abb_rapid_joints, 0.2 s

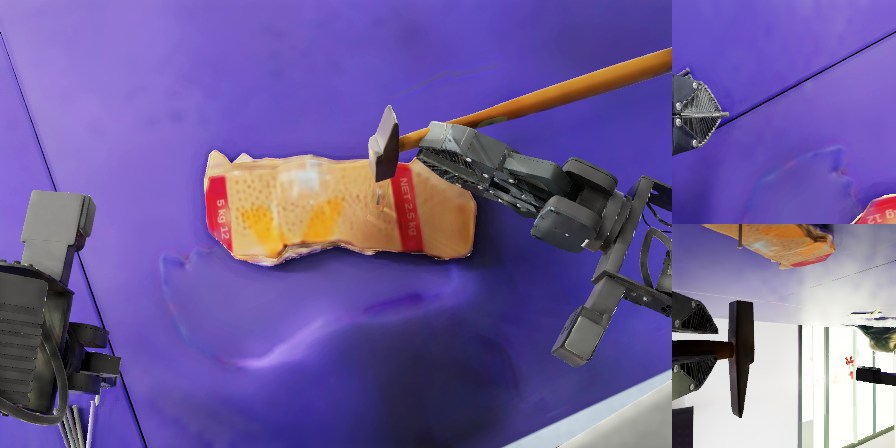R joints 3 -67 49 -113 47 9 -35, 392 -150 166, 77 64 0, 0 0 100, 21. L joints -58 52 -76 -100 122 68 55, 351 214 41, 4 -2 -100, -48 -88 0, 3. Camera 152 52 847, 29 -13 -95, -40 -92 0
T_ROB_R: MoveAbsJ [3.0,-66.7,49.4,-112.8,46.8,8.9,-34.9], vmax, fine, tool0;
T_ROB_R: g_MoveTo 20.9;
T_ROB_L: MoveAbsJ [-58.0,52.0,-75.7,-100.1,121.6,67.8,55.4], vmax, fine, tool0;
T_ROB_L: g_MoveTo 2.7;

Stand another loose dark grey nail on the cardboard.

T_ROB_R: g_MoveTo 0.0;
T_ROB_L: MoveAbsJ [-54.5,56.1,-72.3,-112.1,114.6,61.3,52.2], vmax, fine, tool0;
T_ROB_L: g_MoveTo 0.0;
